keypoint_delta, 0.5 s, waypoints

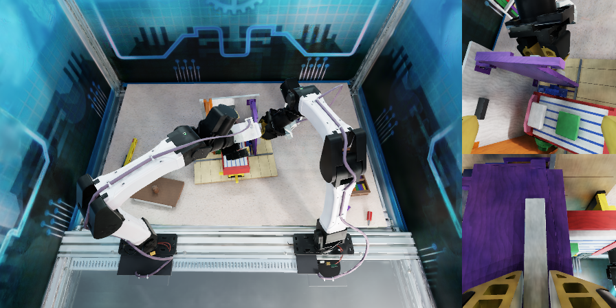R 92 791 524, -67 74 -6, 10 1 -100, 16. L 16 673 445, 49 65 57, 30 49 -82, 92. Camera 942, -2 88 48, 100 2 0

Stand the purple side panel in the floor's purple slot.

R500498500496497482493496514 L500500500501502497499497504
